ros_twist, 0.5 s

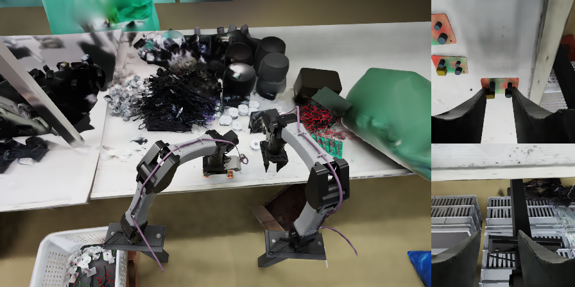R 259 -211 137, -3 0 -100, 10 -99 0, 43. L 274 53 45, -1 0 -100, -100 -8 1, 29. Camera -173 14 1003, 53 0 -85, 4 -100 2

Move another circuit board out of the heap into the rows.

right_twist: {linear: {x: 0.000, y: -0.001, z: 0.001}, angular: {x: 0.01, y: -0.01, z: 0.01}}
right_gripper: {position: 0.044}
left_twist: {linear: {x: -0.002, y: 0.004, z: -0.034}, angular: {x: 0.01, y: 0.00, z: -0.01}}
left_gripper: {position: 0.018}
